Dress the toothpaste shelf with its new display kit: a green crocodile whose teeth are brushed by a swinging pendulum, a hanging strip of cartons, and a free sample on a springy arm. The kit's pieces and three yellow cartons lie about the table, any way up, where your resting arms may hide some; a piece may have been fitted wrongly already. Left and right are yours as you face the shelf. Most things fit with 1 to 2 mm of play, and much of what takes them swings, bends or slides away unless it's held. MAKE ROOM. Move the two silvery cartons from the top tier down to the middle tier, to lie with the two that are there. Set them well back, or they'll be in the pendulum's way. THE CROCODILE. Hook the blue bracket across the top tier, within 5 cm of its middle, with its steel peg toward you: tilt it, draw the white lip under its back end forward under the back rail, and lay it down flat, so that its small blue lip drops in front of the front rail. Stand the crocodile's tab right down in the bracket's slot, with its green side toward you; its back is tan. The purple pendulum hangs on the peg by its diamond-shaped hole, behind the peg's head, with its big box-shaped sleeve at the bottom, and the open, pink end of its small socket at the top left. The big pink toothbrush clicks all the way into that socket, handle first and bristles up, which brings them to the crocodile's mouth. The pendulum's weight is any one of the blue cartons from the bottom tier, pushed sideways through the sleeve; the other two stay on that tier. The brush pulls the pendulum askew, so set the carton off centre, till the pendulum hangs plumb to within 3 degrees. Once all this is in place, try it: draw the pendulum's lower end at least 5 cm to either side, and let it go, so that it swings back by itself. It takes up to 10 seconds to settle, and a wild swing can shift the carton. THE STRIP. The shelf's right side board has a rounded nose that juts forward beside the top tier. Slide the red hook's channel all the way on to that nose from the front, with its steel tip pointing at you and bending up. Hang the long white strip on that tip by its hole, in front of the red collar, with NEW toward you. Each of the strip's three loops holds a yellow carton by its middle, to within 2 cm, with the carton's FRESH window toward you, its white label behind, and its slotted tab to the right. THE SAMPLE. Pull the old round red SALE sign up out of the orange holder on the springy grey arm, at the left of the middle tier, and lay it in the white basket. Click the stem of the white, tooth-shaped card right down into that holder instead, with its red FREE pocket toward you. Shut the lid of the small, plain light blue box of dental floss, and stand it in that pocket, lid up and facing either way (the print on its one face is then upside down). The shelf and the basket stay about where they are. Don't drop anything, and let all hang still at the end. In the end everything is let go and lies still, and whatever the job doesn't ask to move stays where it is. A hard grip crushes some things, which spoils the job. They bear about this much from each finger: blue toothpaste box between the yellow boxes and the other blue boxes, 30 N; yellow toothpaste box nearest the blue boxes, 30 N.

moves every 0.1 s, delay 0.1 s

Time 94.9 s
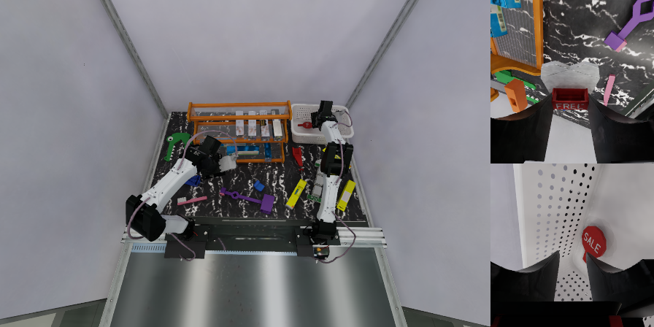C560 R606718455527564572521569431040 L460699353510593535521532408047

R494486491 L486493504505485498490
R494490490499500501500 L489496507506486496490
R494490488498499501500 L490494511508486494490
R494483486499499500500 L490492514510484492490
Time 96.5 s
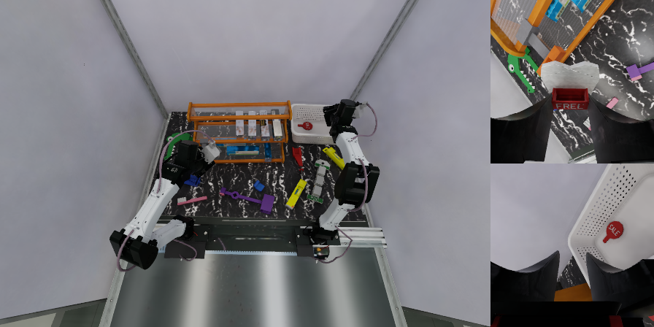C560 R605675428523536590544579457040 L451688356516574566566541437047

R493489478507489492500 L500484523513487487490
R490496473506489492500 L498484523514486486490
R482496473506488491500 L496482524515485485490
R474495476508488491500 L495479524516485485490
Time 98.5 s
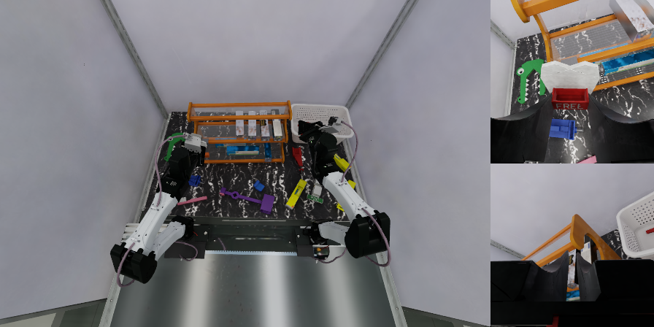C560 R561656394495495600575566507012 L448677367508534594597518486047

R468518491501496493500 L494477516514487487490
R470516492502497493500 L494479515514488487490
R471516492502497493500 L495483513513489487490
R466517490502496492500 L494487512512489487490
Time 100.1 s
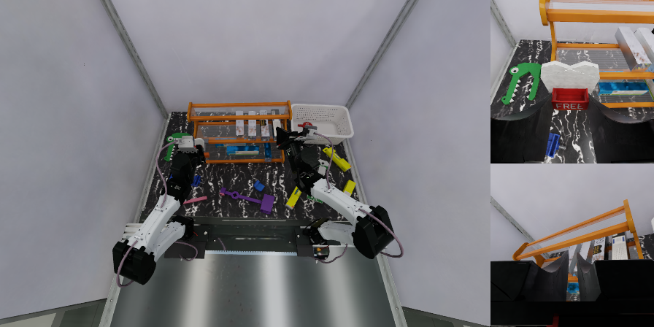C560 R536652382480480596582550527012 L446678369499520598600497501047

R488530507494498494500 L495488507506495495490
R488530507494498495500 L495488507506495495490
R488530507494498495500 L495488507506495495490
R489530508494498495500 L495488507506495495490
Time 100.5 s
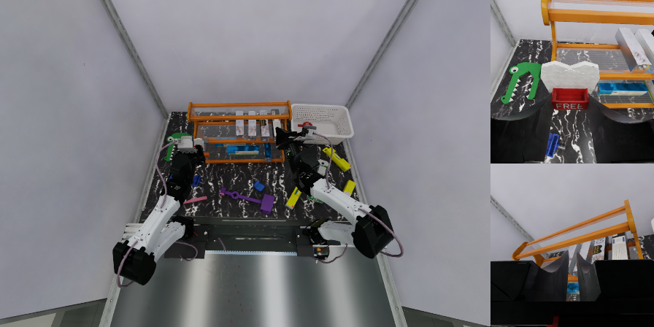C560 R535652382480480596582550528012 L446678369499520598600496502047

R488531508493498495500 L495488507506495496490
R488531508493498495500 L495488507506495496490
R488532508493497495500 L495489507505496496490
R488531508493497495500 L496491507504496497490
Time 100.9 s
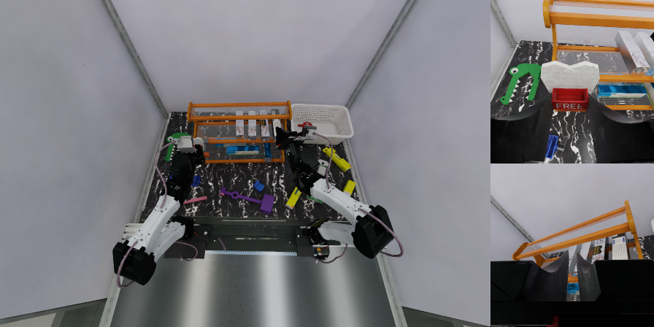C560 R535652382480479596582550528012 L446677369499518598600495502047

R488531507493498495500 L496492506504496497490
R489531508493498495500 L496492506504496497490
R489531508493498495500 L496492506504496497490
R489531508493498495500 L496492506504497497490
R489531508493498495500 L496492506504497497490
R489531508493498495500 L496492506504497497490
R489531508493498495500 L497492506504497497490
R489531508493498495500 L497492506504497497490
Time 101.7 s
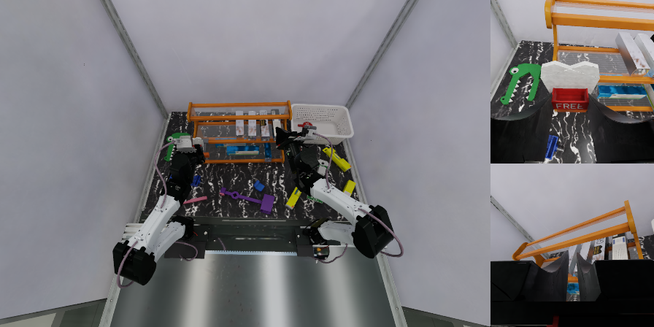C560 R535652382480479596582550528012 L445677369498518598600494503047

R489531508493498495500 L497493506504497498490
R490528506494498495500 L497493506504497498490
R493520503496498497500 L497493506504497498490
R496510500498498498500 L497493506504497498490
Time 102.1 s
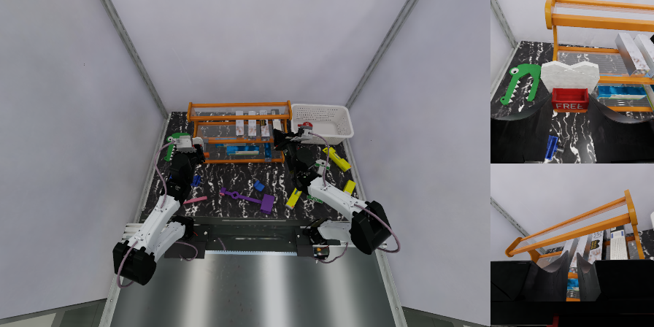C560 R533658384480484597584548525012 L445676369498518598600494503047

R497504500 L497494506503497498490
R497503500 L497495505503497498490
R497503500 L497496504502497498490
R483506502501494493488 L495504502502497496490
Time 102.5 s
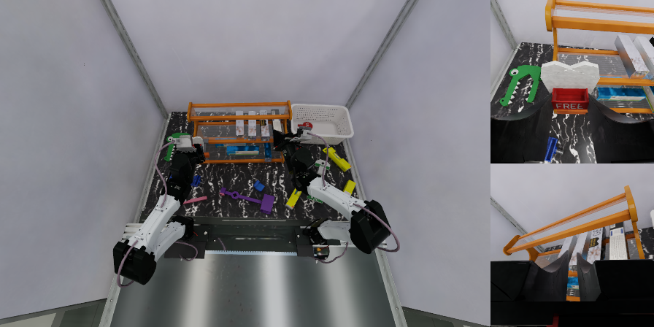C560 R533659384479485597584548525012 L445676370498517599600494503047

R469509504503490487488 L493513499501497493490
R457511506506486482495 L494513499501497493490
R452506508508483480500 L496504500502498495490
R452494508512482482500 L499493503504499496490
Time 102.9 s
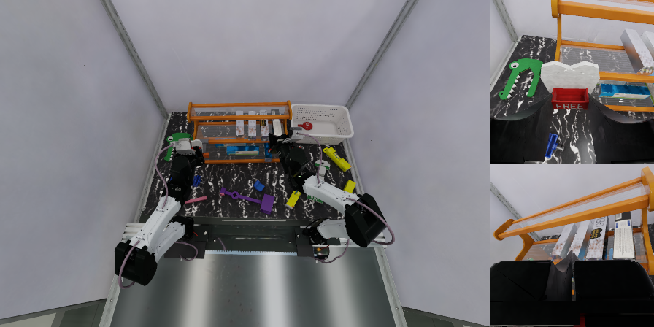C560 R525667386470491595588537531000 L444681369496519598599491506047

R452488508515481483500 L500490503505499497490
R452489505516481483500 L499492503504499497490
R451494504517480483500 L499493503503499497490
R452496503517480483500 L500494502503499498490
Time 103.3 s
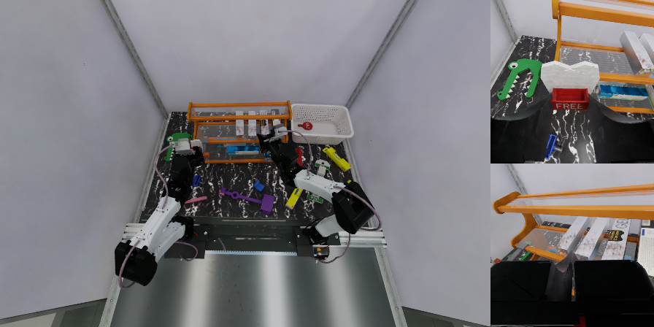C560 R512672388453493588586518547000 L444681369496518598599490506047

R452496502518480484500 L499494502503499498490
R453497501519480485500 L499494502503499498490
R453497499520480486500 L500494502503499498490
R454499498520480487500 L500494502503499498490
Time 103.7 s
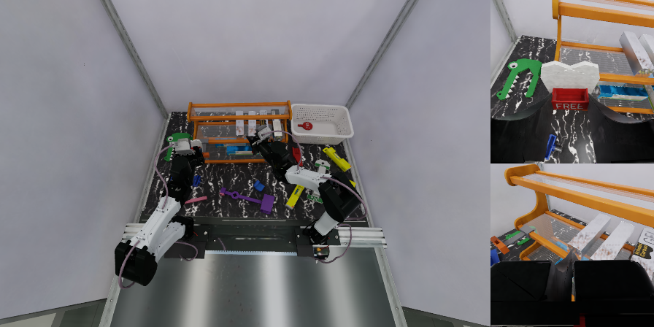C560 R498678389437494577577496563000 L444681369496518598599489506047

R454501497521480487500 L500494502503499498490
R455501496522479488500 L500494502503499498490
R455503495522479489500 L500494502503499498490
R457505493523479490500 L500494502503499498490
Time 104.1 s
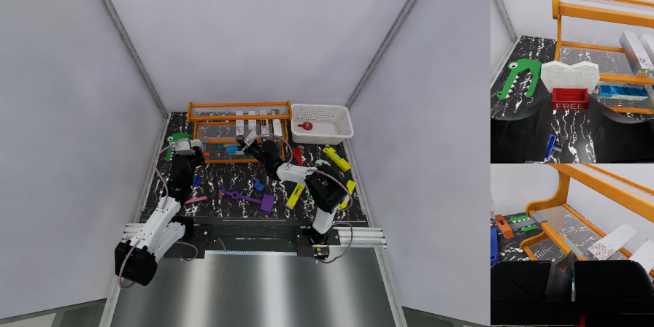C560 R486686388423496563562476574000 L444681369496518598599489506047

R457506491523479491500 L500494502503499498490
R459507489523478492500 L500495502502499498490
R459508488524478493500 L499497502
R461509487524478495500 L499499501
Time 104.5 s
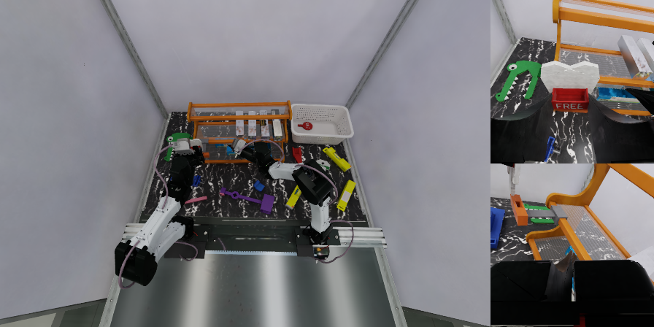C560 R474695385412498547543457579000 L444679369496516599599488506047

R462511485524478496500
R464514482524478497500
R466514481524478497500
R468515479525477499500
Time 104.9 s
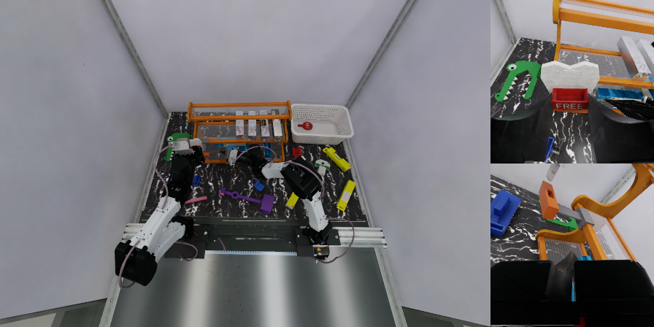C560 R464704381404499528523440577000 L444679369496516599599487506047

R469516479525477499500
R468513480522479500500
R469510482519482500500
R476500486514487502500
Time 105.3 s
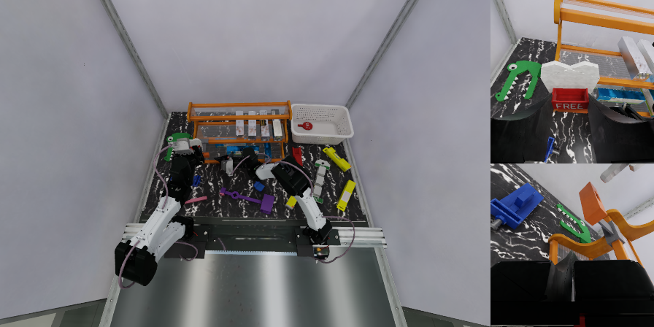C560 R456714375400499508506426567000 L444679369495516599599487507047

R477494491509491502500
R479493496505495501500
R478493499503497501500
R480496499
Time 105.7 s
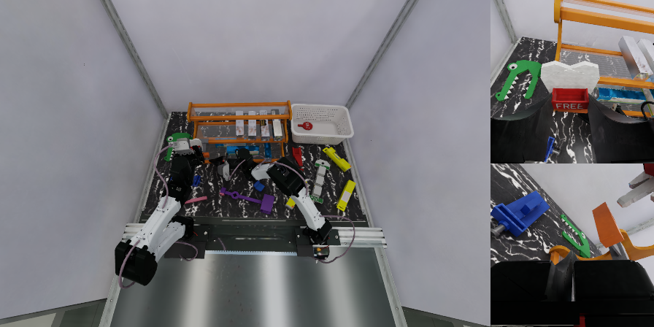C560 R450714372400497500502420560000 L444680369495516599599487507047

R483500499
R486501501
R487500502
R487499503
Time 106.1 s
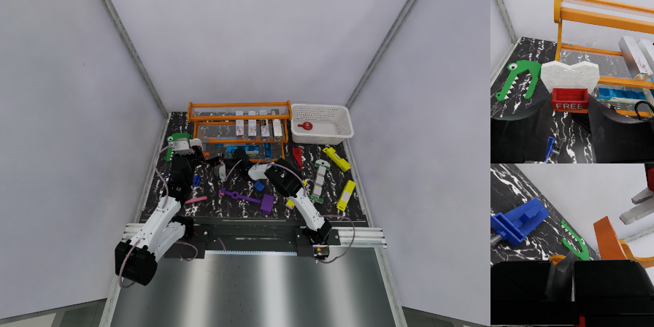C560 R446713370400497497501419559000 L444680369495516599599487507047

R487498503499500500500
R489500503
R492500503
R495501504
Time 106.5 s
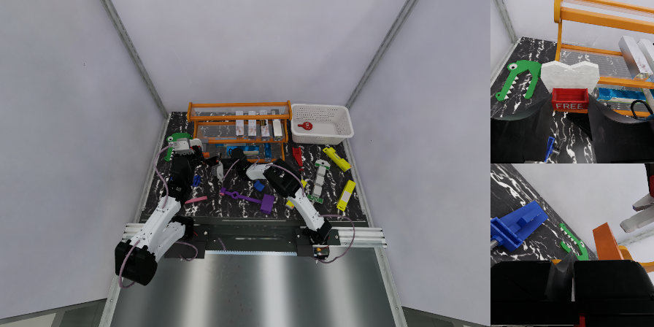C560 R443712370400497497501419558000 L444680369495516599599487507047

R496500504
R496499504
R496499504
R496499504
R496499504
R496499503
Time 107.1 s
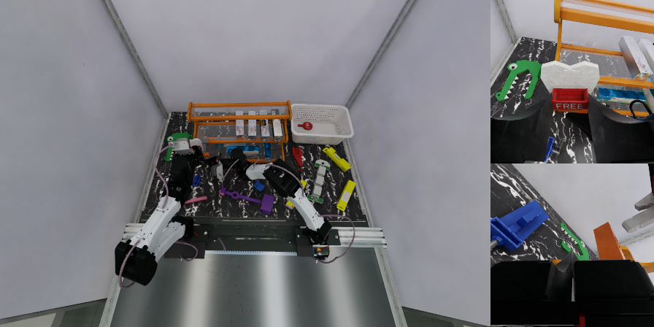C560 R443713370400497497501419558000 L444680369495516599599487507047

R498501502
R499502500
R499502499
hold
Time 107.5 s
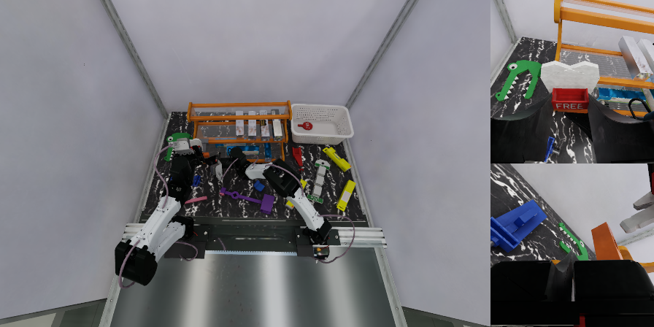C560 R442712371400497497501419558000 L444680370495516599599487507047

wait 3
L500502502500501501490
L501505503499501501490
L501508504498502501490
L500509504498501502490
L500508502
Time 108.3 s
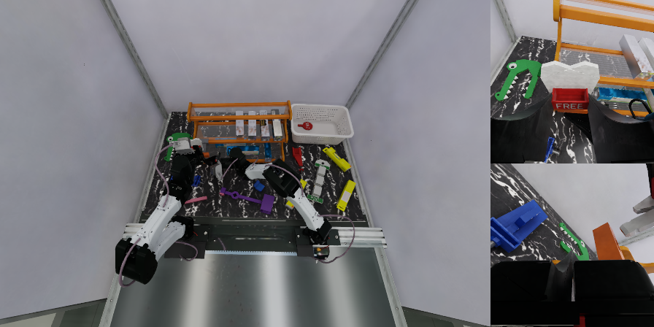C560 R442713371400497497501419559000 L444681370495518598599488507047

L500508501
L501509500
L502513499500502501490
L502518498
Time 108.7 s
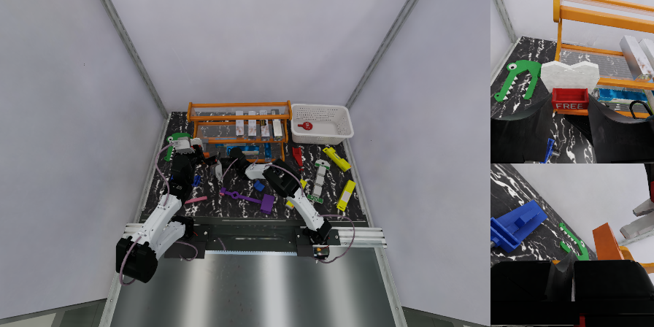C560 R442713371400497497501419559000 L444680371495517598599487507047

L502523497498502501490
L501522499497502501490
L500518502497502501490
L499516504497501502490
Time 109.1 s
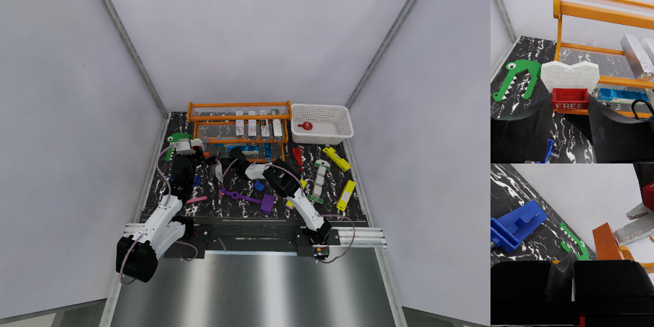C560 R442713371400497497501419559000 L444683371495516599599487507047

L499517504497501502490
L500517500496502504490
L500516497496503506490
L500515494496503508490
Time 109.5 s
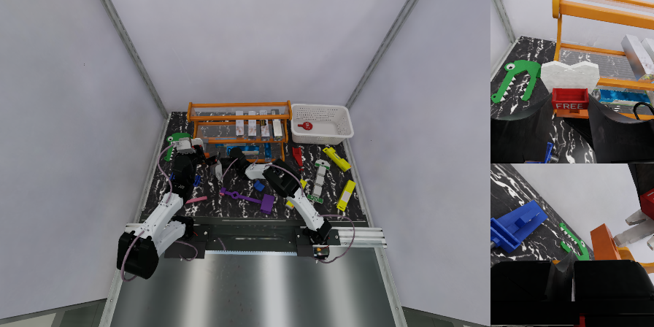C560 R442713371400497497501419559000 L444683373495516599599487507047

L499515493496503509490
R502500501 L498515492496502509490
R503499502500501499500 L498515491496502510490
R505498502 L501517493495502510490
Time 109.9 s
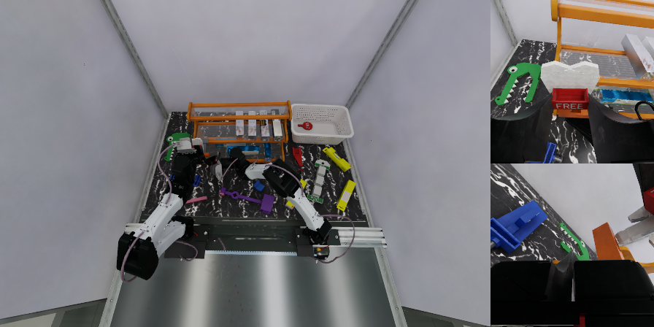C560 R442713371400497497501419559000 L444682373495515599599491506047

R506497503499502499500 L503519495495501509490
R507495503 L506520496495502509490
R508493503 L507521497494501508490
R508493502 L505520498495501508490
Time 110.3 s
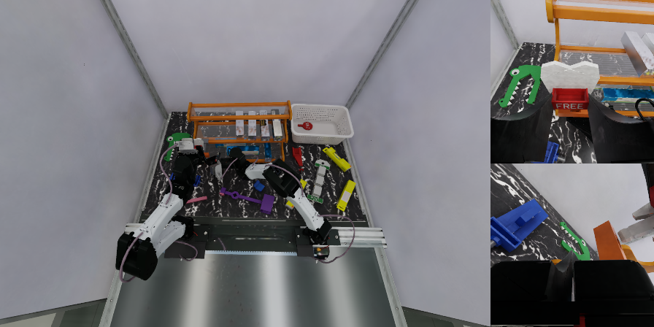C560 R442713371400498498500420560000 L445682372496515599600496505047

R507493501 L502518498496500506490
R507493500 L501516497496500505490
R507493500 L500515497496500504490
R507493501 L500516496496500504490
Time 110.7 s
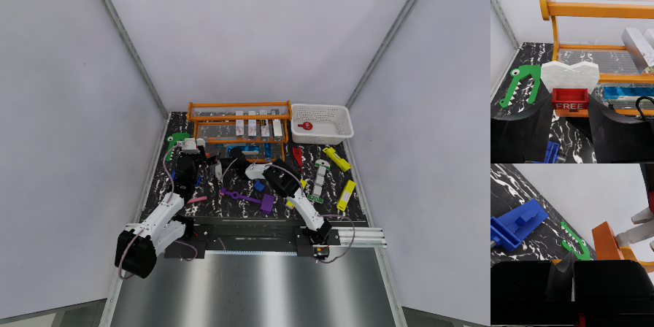C560 R442713371400498498500420560000 L446683373496515599600498505047

R507493501 L500516496496501504490
R507493501 L500516496496501504490
R507493500 L500516496496501504490
R507492500 L500516496496501504490
R506492500 L500516496496501504490
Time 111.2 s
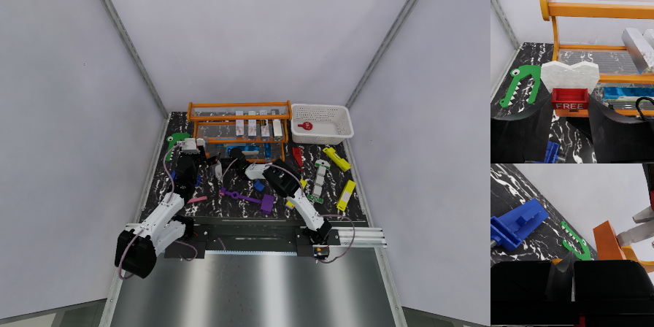C560 R442714371400498498500420560000 L446683373495515599600498505047

R505489500 L500516496496501504490
R505488500 L500516496496501504490
R505488500 L500516497496501504490
R505489500 L500513497496501503490
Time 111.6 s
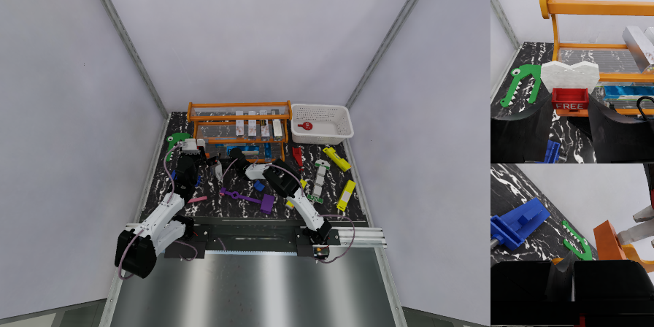C560 R442714371400499498500420560000 L446684372495516599600500505047

R505489500 L500507498498500502490
R505489500 L501505499
R505488500 L501505499
R505488500 L500505499
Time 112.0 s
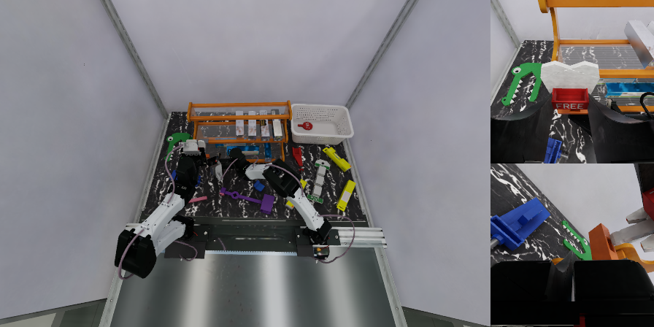C560 R442714371400499498500420560000 L446686372495517598600502505047

R504488501 L500505499
R503488501 L500505499
R504489501 L500505499
R504489501 L500505499
R503489501 L500505499
R503489501 L500505499
R504489501 L500504499
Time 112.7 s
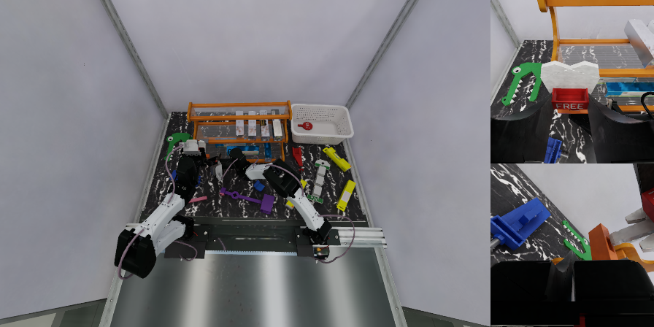C560 R442714371400499498499420561000 L446686372495517598600502504047

R503488501 L499503500
R503489501 L499502500
R504489501
R503489502 L499497499498500501490
R502490503 L499492498497500501490
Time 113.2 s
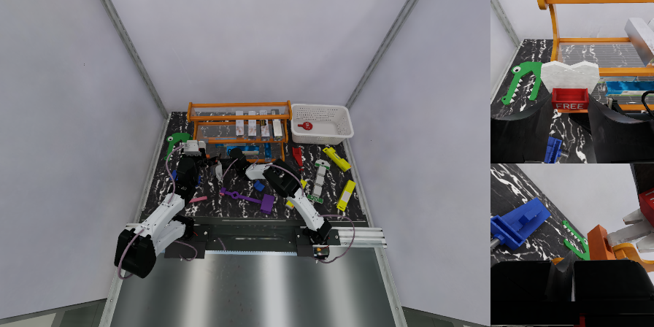C560 R442714371400499498499420561000 L446687372495518598600502504047

R502491503 L498487499498500499490
R502491503 L497479500500500497490
R501492504 L496474501503499496490
R501492504 L497475501503500495490
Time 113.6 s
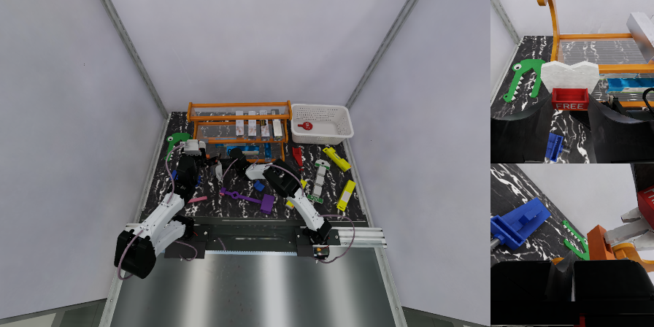C560 R442714371400499498499420561000 L446686371495521598600503504047

R501492504 L497479501503499495490
R501493505 L496481500502499491490
R501494505 L495480499503499488490
R500495506 L493479498503499485490
